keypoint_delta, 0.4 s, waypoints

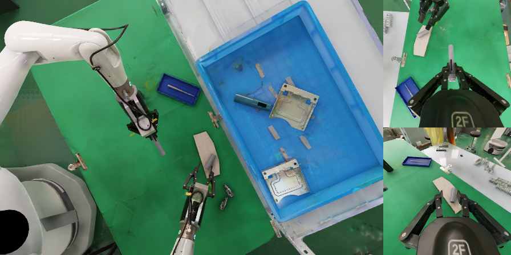R 53 1180 -84, 25 56 79, 96 -2 -29, 43. L -142 1126 37, 25 81 -53, -87 -5 -49, 16. Camera 1256, 0 100 6, 100 0 0

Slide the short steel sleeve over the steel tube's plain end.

R505515514529486508530489486 L500501502515502510486500494
